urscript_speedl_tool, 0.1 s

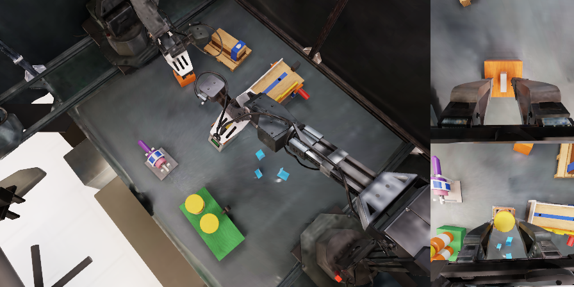R 21 669 266, -26 94 22, 67 1 75, 46. L -115 748 486, 17 98 11, 51 1 -86, 25. Camera 793, -1 96 29, 100 1 0

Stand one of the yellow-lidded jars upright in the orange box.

speedl(in_tool([-0.001, 0.002, -0.004, 0.00, 0.00, 0.00]), a=5) # right
rq_move(252) # right
speedl(in_tool([0.000, 0.000, 0.000, 0.00, 0.00, 0.00]), a=5) # left
rq_move(166) # left
